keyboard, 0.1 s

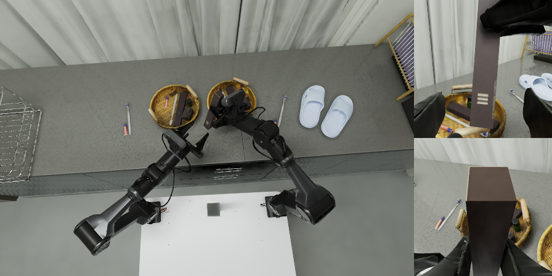R 5 700 362, -69 39 61, 72 32 62, 21. L -54 760 302, 66 1 75, 75 0 -66, 63. Camera 1017, -3 94 33, 100 3 0

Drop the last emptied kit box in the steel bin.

R> d23 f6 w16 e4 l1 x3
